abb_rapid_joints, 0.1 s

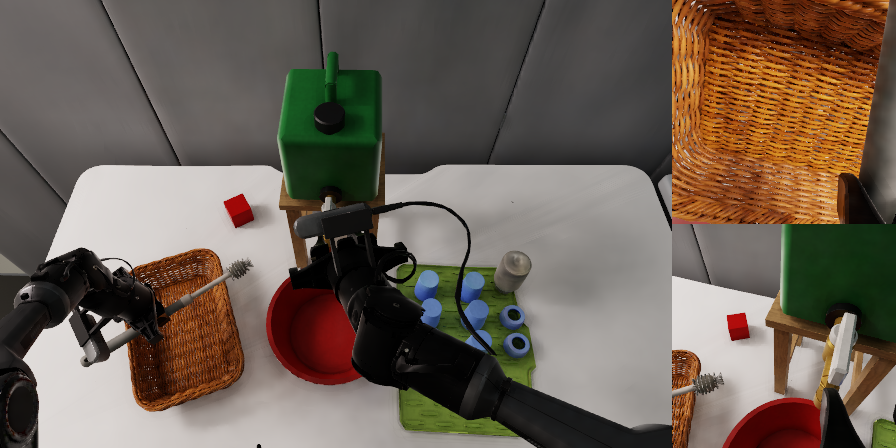R joints 58 89 -73 -52 46 68, 325 4 335, 81 26 -53, 30 -95 -1, 32. L joints 12 89 -50 -15 48 -107, 290 311 120, 12 -16 -98, 78 63 -1, 15. Camera -6 -23 896, 54 4 -84, 5 -100 -2
T_ROB_R: MoveAbsJ [58.4,88.5,-73.3,-52.2,45.6,68.0], vmax, fine, tool0;
T_ROB_R: g_MoveTo 32.5;
T_ROB_L: MoveAbsJ [12.2,88.8,-50.3,-15.1,48.4,-107.2], vmax, fine, tool0;
T_ROB_L: g_MoveTo 14.5;

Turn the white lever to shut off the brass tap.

T_ROB_R: MoveAbsJ [58.0,88.8,-73.4,-51.6,44.9,67.0], vmax, fine, tool0;
T_ROB_R: g_MoveTo 31.5;
T_ROB_L: MoveAbsJ [12.2,89.1,-50.1,-15.2,47.9,-107.0], vmax, fine, tool0;
T_ROB_L: g_MoveTo 0.0;
